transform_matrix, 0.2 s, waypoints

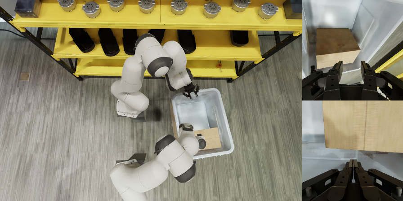R 433 -25 279, -6 6 -100, 14 -99 -7, 1. L 472 316 456, 49 -53 -69, 87 37 33, 34. Camera 125 4 1648, 0 23 -97, 100 -2 0
right matrix: 0.988 0.143 -0.065 0.433 0.148 -0.987 0.064 -0.025 -0.055 -0.073 -0.996 0.279; gripper: 0.001
left matrix: -0.081 0.866 0.494 0.472 0.760 0.374 -0.531 0.316 -0.645 0.333 -0.688 0.456; gripper: 0.034

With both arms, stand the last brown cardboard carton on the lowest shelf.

right matrix: 0.993 0.102 -0.062 0.431 0.106 -0.992 0.067 -0.031 -0.054 -0.073 -0.996 0.286; gripper: 0.000
left matrix: 0.020 0.922 0.386 0.485 0.835 0.197 -0.513 0.299 -0.549 0.333 -0.766 0.475; gripper: 0.026
